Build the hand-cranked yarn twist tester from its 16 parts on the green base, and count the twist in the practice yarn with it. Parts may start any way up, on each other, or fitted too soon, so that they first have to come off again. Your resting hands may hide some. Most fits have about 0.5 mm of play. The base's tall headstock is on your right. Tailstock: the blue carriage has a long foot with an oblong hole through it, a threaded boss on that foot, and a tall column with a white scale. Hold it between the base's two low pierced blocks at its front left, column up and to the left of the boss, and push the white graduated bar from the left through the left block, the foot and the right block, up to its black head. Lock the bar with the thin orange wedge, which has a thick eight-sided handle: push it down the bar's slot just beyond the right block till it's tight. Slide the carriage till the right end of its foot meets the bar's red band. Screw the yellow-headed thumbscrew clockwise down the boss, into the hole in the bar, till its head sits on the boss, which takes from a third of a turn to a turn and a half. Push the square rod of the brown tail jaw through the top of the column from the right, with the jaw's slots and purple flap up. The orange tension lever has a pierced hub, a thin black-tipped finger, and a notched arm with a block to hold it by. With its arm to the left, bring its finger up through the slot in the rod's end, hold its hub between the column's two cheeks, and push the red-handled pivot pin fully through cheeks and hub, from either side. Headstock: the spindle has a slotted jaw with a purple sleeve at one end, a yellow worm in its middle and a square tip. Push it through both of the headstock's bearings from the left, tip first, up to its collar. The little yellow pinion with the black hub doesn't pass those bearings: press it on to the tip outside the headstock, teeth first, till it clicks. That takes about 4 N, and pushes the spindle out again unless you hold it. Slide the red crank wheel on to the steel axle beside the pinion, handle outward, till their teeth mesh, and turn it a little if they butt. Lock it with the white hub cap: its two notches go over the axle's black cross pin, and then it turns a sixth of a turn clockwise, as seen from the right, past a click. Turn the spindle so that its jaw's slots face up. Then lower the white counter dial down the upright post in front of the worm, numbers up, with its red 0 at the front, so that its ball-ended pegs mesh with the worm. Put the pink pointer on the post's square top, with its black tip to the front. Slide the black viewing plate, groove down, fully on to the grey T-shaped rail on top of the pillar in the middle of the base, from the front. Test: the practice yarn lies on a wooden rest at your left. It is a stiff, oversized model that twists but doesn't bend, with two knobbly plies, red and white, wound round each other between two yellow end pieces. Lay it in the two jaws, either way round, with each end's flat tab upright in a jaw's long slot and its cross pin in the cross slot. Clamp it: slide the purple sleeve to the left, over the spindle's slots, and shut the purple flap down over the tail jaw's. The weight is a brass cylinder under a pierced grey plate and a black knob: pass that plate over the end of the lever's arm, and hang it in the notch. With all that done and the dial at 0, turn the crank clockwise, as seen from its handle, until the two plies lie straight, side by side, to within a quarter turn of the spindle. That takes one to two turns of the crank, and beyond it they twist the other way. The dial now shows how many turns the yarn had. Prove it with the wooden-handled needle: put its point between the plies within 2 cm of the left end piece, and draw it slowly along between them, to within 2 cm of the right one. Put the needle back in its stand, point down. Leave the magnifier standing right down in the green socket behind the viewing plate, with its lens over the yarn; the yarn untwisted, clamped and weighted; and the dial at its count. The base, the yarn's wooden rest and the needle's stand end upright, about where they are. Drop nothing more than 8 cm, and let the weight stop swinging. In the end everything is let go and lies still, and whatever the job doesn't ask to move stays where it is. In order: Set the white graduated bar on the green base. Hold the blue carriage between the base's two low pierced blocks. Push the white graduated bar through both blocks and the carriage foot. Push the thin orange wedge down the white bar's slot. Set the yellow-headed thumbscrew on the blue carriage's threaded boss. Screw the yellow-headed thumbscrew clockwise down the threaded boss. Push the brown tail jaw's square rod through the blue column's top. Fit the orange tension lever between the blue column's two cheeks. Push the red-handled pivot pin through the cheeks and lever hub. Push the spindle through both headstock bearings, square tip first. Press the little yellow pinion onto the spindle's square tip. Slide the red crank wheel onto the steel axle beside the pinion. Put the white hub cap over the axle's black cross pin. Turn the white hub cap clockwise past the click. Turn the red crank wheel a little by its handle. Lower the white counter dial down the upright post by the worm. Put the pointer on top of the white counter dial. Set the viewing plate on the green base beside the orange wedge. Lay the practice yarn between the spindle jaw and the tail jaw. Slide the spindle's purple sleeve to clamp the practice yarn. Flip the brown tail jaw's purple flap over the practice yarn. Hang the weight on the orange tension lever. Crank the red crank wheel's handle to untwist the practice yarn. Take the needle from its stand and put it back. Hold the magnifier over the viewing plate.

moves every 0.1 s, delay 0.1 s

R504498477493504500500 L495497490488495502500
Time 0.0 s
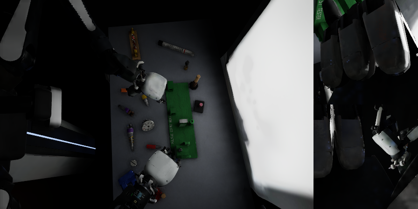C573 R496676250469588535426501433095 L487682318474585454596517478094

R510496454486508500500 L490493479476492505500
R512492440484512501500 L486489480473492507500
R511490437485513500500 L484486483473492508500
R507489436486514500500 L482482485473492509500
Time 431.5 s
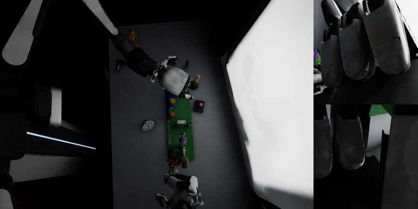C573 R511701238449551569429430499015 L524681324514592463577466446092

R500500500500500500488
R500500500500500500488
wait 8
R499499500
R499498500501500500490
R498497500
R498497500
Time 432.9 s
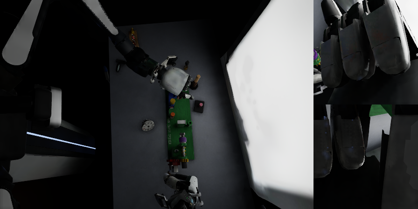C573 R510700238449551569429430499015 L524681324514592463577466446092

R498498500
hold
hold
hold
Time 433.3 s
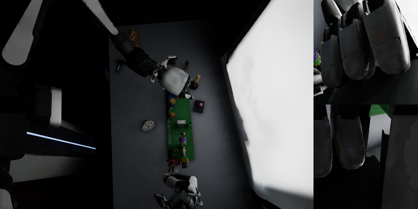C573 R510700238449551569429430498015 L524681324514592463577466446092

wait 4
R500500500500500500528
R500500500500500500528
R500500500500500500521
R500500500500500500513
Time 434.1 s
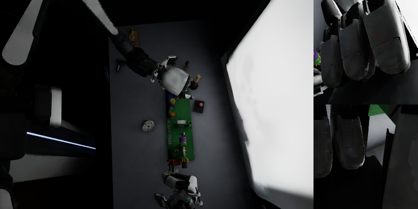C573 R510700238449551569429430498026 L524681324514592463577466446092

R500500500500500500509
R500500500500500500507
R500500499500500500506
R500500500500500500505
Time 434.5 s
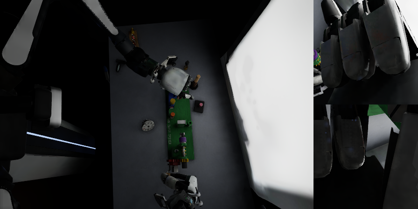C573 R510700238449551569429430498033 L524681324514592463577466446092

hold
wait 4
R505496488
R509492476
R515477479503502496540
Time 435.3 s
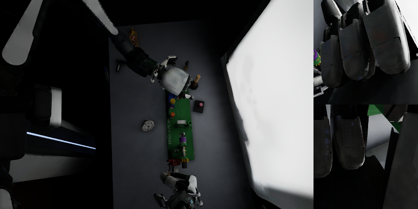C573 R510699238447549570429429496033 L524681324514592463577466446092

R517463487505503493540
R514447502511502489539
R510437513515500486527
R503437525517496481518
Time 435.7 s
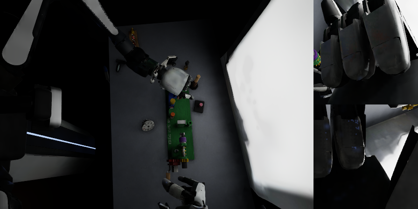C573 R515685236453547574423437491069 L524681324514592463577466446092

R500440533517493478511
R493447543516490475507
R490453548515488473505
R485463555514488473500
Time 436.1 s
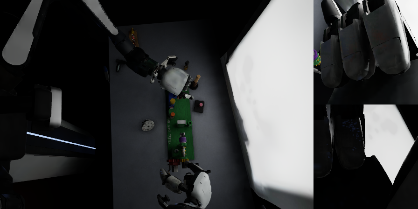C573 R514664249458545579410467471079 L524681324514592463577466446092

R482470559512489473500
R477479561510491473500
R472484563509493474500
R470512555503498481500
